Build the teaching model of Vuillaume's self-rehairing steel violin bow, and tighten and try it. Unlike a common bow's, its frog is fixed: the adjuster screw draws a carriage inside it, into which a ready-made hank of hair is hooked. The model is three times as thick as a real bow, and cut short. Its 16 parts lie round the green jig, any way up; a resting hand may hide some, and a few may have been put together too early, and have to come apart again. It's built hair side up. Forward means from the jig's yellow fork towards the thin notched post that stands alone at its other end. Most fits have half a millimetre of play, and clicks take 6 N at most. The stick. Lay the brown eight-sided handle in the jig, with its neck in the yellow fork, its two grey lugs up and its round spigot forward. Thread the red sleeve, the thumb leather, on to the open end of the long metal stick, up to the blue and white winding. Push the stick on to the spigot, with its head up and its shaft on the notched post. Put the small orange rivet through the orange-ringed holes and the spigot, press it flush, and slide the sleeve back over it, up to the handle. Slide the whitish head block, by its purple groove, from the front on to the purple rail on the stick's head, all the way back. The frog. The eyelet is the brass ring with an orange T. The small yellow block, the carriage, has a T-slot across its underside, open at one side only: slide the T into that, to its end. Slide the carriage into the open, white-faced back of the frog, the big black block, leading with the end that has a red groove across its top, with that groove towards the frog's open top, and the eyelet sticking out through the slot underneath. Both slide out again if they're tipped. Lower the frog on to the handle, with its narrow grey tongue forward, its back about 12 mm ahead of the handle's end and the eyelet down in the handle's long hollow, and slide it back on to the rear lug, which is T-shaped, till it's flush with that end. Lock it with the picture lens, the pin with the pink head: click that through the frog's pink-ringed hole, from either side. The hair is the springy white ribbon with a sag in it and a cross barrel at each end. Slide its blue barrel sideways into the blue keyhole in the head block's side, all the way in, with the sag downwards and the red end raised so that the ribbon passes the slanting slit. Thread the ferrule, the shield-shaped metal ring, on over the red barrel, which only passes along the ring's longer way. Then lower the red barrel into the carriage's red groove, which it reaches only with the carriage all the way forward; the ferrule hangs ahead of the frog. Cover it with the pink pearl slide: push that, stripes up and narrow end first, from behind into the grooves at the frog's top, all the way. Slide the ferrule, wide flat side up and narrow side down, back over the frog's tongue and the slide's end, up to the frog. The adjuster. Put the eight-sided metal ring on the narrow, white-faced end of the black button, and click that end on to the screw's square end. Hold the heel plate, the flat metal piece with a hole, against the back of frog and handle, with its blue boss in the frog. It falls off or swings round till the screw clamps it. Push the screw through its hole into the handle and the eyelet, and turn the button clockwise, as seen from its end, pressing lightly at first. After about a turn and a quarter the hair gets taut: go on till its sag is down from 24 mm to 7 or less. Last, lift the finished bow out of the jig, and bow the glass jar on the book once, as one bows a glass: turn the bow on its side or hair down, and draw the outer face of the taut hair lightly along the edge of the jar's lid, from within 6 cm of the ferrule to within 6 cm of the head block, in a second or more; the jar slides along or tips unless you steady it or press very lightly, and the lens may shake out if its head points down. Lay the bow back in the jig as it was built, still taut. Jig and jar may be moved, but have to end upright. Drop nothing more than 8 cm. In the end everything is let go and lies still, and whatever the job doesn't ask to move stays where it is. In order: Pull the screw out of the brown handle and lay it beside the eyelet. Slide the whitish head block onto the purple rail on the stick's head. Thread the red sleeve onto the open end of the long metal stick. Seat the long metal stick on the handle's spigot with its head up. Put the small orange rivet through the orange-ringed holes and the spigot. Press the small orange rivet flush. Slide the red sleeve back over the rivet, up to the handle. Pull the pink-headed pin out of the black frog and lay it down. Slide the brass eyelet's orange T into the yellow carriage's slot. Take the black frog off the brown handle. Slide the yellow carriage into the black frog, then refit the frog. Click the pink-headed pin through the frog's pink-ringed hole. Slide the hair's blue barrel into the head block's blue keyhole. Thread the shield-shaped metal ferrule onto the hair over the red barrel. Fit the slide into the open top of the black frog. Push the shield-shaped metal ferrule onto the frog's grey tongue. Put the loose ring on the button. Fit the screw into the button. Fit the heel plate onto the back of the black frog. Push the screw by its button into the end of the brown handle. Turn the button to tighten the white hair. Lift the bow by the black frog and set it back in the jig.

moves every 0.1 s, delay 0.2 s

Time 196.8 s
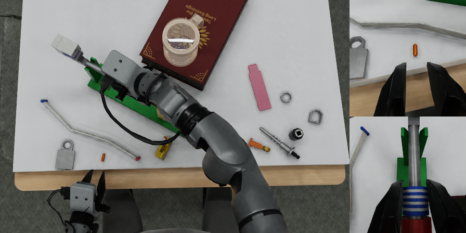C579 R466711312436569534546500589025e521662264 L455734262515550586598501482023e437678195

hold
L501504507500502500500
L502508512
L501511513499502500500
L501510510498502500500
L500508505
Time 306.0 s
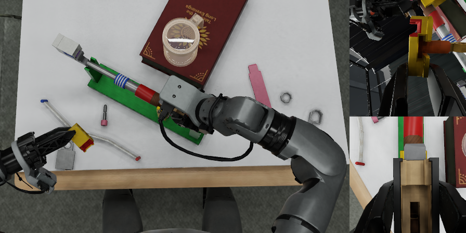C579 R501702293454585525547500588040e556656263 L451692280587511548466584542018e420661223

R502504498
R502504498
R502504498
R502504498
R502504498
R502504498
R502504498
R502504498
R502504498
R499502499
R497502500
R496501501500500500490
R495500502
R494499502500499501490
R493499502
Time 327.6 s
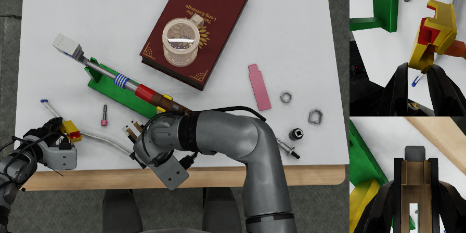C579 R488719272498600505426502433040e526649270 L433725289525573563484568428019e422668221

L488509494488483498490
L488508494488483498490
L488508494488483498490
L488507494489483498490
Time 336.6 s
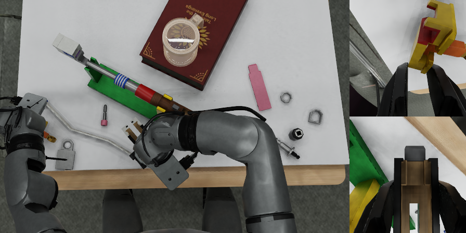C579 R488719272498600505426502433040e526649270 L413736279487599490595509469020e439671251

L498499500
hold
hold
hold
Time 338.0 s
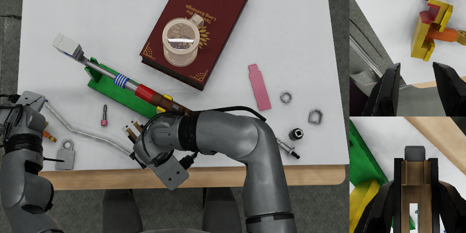C579 R488719272498600505426502433040e526649270 L413731279485598490594511467035e435670247

L507493507518509488500
L505492509520509489500
L504491509520509490500
L502490509520508490500
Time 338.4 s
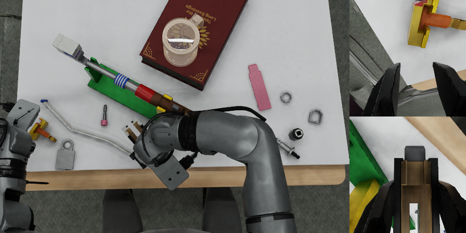C579 R488719272498600505426502433040e526649270 L413731276496600506592506460035e428671236

L501490509521508490500
L500490509521508491500
L500490509521508492500
L499489509521508493500
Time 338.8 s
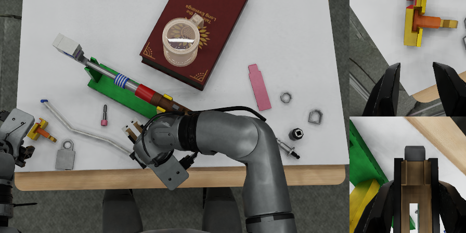C579 R488719272498600505426502433040e526649270 L413731276509596525588504453035e425672226

L498491507521507493500
L498492506515504495500
L499493505509501497500
L498494503504499498500
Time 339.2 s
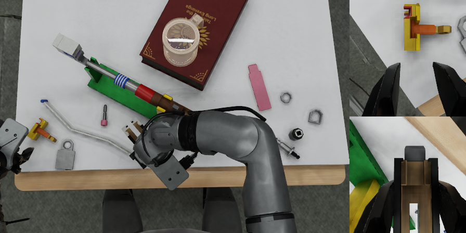C579 R488719272498600505426502433040e526649270 L413730278520588543584508446035e425673220

L498497500
L498497500
L499497501
L499497501
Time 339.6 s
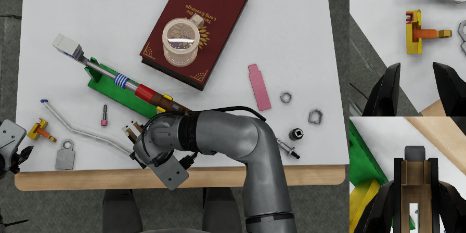C579 R488719272498600505426502433040e526649270 L413730278520587545584509446035e425673219

L499497500
L499497500
L499496500
L499497500
L499496500
L499497500
L499497500
L499497500
L499497500
L499497500
L500497500
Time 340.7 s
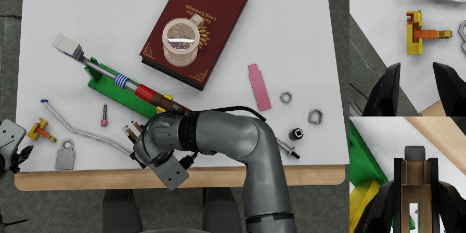C579 R488719272498600505426502433040e526649270 L413730278520587545584508446035e425673219

L500498500
hold
hold
hold
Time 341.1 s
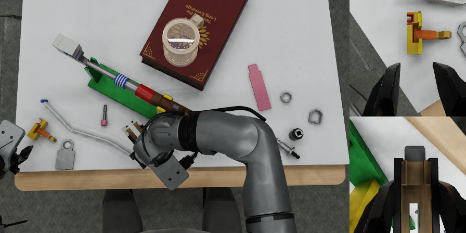C579 R488719272498600505426502433040e526649270 L413729278521586546584508447035e425673220

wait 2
L501506504
L502511508
L502515507499501501500
L501516503
L501512501
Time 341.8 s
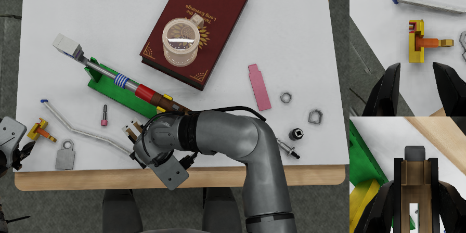C579 R488719272498600505426502433040e526649270 L414731282522585548585508447035e426674222

L501510501
L501509501
L502510502
L501509502
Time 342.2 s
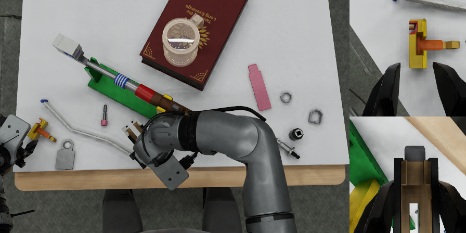C579 R488719272498600505426502433040e526649270 L415734283521586547584508447035e427675225

L502508501
L501508501
L502506500
L501504500
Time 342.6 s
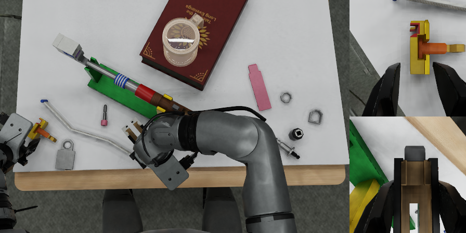C579 R488719272498600505426502433040e526649270 L415736284521586547584508447035e428676226

L501502499499501500465
L501503499499501500465
L501502499500501500480
L501502499499501501483
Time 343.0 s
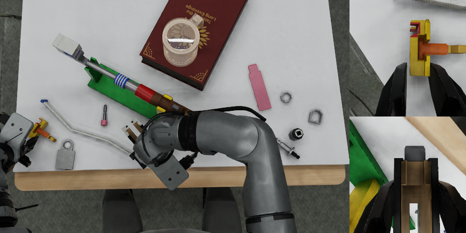C579 R488719272498600505426502433040e526649270 L415737284521586547584508447018e428676227

L502502499499501501483
L502502499499501501483
L502502500
L501502500
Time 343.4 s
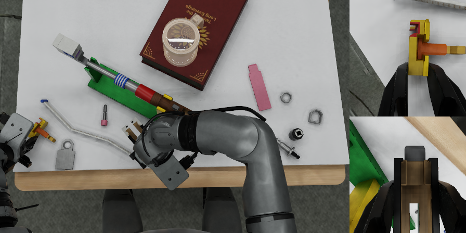C579 R488719272498600505426502433040e526649270 L415737284521586547584508447018e428676227

L501502499
L501502499
L501502499
L501502499
L501502499
L501502499
L501502499
L501502499
L501502499
L501502499
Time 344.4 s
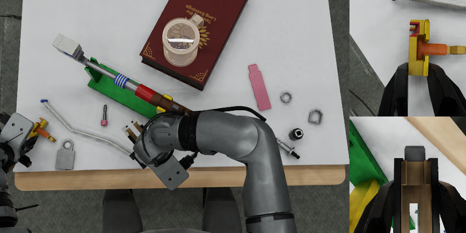C579 R488719272498600505426502433040e526649270 L415736284521586547584509446018e428676226

L501502499
L501502498
L501502498
L501489498
L501477498
L506472501505505502490
L511471509513510506490
L514475510516513509490
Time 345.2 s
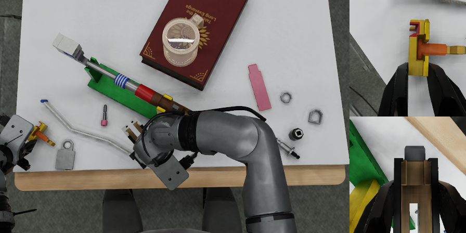C579 R488719272498600505426502433040e526649270 L415733282520587545582509444018e427675223

L515474512518514510490
L514474513517514511490
L513474512517515512490
L513475511516515513490
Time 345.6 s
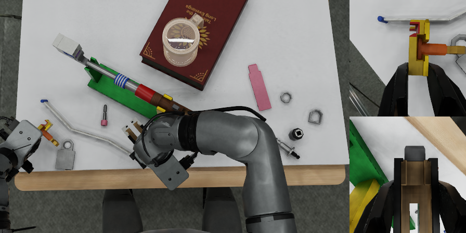C579 R488719272498600505426502433040e526649270 L421727283520581555572526435018e426674216

L514477510516515514490
L515477510515514514490
L515478510515515514490
L515480509514515513490
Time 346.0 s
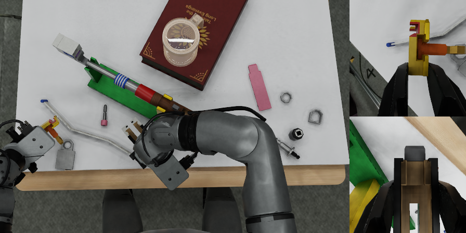C579 R488719272498600505426502433040e526649270 L426721285518574565554547431018e425673212

L516481508513516513490
L516482507512516513490
L517483507512516514490
L517484507512516513490
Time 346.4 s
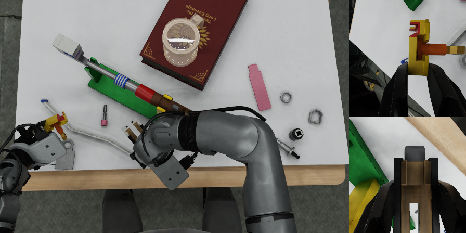C579 R488719272498600505426502433040e526649270 L431716287520567572533564431018e425671210

L517484506511517513490
L517485506511517513490e494490504
L518485506511518512490
L518486506510518511490
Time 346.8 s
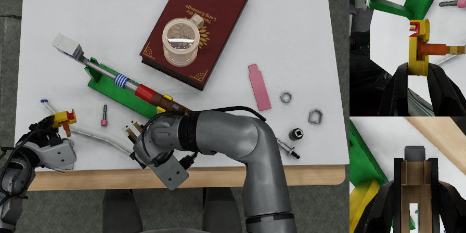C579 R488719272498600505426502433040e526649270 L435712289523562575512575435018e424670210

L518487505510518510490
L517488504510518510490
L516489504509518510490
L515490504509518510490
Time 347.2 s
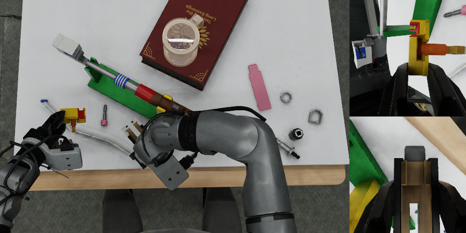C579 R488719272498600505426502433040e526649270 L442708291532556576488582444018e422667213

L515490504509519509490
L515491503509519508490
L515492502509519508490
L515492501509519507490
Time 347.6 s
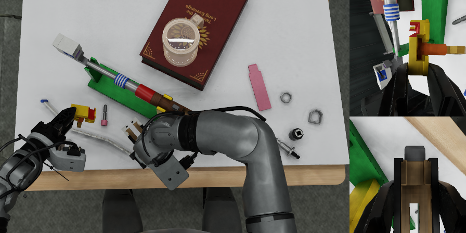C579 R488719272498600505426502433040e526649270 L449704293545552573464585461018e421666217

L515492501509519507490
L514493501509519506490
L514494501509519505490
L513495500509519504490
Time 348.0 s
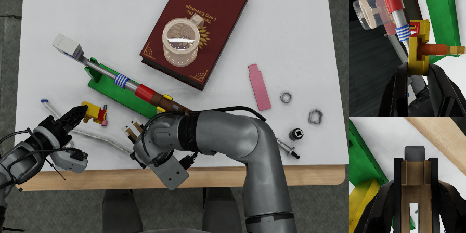C579 R488719272498600505426502433040e526649270 L455702293558548566450585482018e421665222

L514495500509519503490
L515495499509520502490
L515495499509520501490
L515496499510519500490
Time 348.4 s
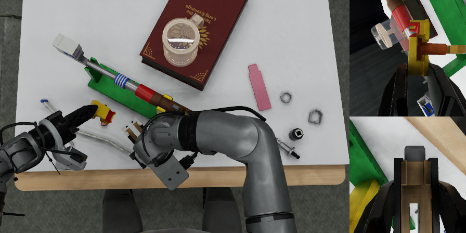C579 R488719272498600505426502433040e526649270 L460700293569545557445583502018e421665227

L514497499510518499490
L508498499507512499490
L507497499507510499490
L508495500507510498490
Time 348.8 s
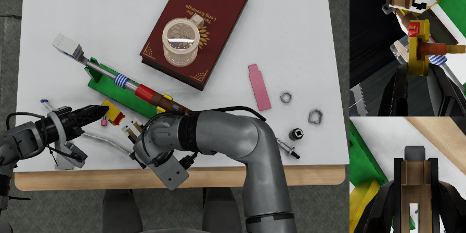C579 R488719272498600505426502433040e526649270 L465699293581539544447582524018e423666233

L510493502509511498490
L505495502506507499490
L505496501506506498490
L507494501507507497490
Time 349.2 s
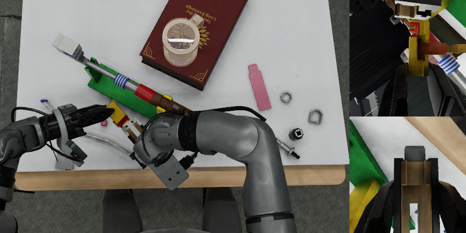C579 R488719272498600505426502433040e526649270 L468699292587535535452580537018e425666236

L508493502508509497490e502494512
L507494502507508497490e502492512
L504496502504504497490
L501496501502501497490
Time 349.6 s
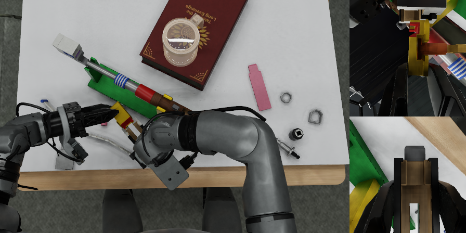C579 R488719272498600505426502433040e526649270 L471699292591532528458577548018e426666238

L501494503502500498490
L501492504502500498490
L500492504502499498490
L500493504502499498490
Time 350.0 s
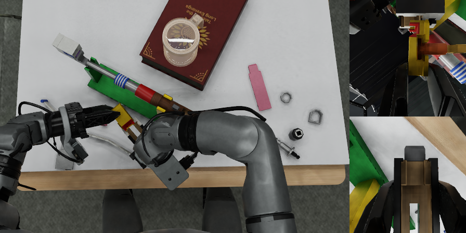C579 R488719272498600505426502433040e526649270 L471699291591531527459578548018e426665240

L500493504502499498490
L500493504502499498490
L500493504502499498490
L500493504502499498490
L500493504502499498490
L500493504502499498490
L500493504
L500495503
L500497502
